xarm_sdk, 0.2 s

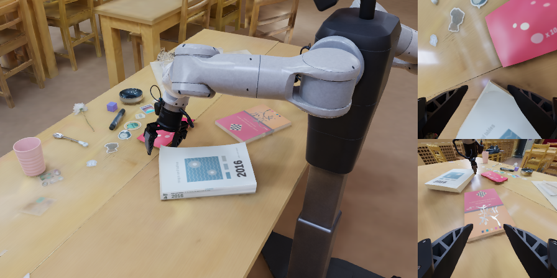R 220 -323 92, 53 59 -61, 73 -68 -2, 62. L 490 120 42, 19 21 -96, -43 -86 -28, 82. Camera -125 1014 829, 37 -74 -57, -89 -45 0
right.set_servo_cartesian([220.4, -322.6, 92.0, -178.4, -52.6, 45.9])
right.set_gripper_position(641)
left.set_servo_cartesian([490.3, 119.7, 42.2, -163.9, -4.2, -27.5])
left.set_gripper_position(850)

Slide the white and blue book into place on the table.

right.set_servo_cartesian([225.3, -320.9, 96.3, -169.2, -50.3, 32.3])
right.set_gripper_position(650)
left.set_servo_cartesian([485.5, 148.8, 39.9, -164.7, -2.5, -27.9])
